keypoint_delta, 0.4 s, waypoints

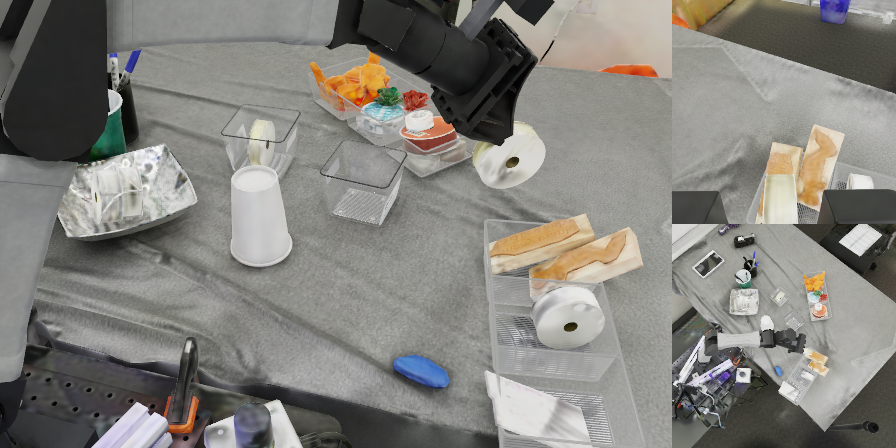R 174 365 613, 80 55 24, 22 10 -97, 15. Camera 597, 0 62 78, 100 0 0

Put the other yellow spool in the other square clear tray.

R410503614479519507476517538
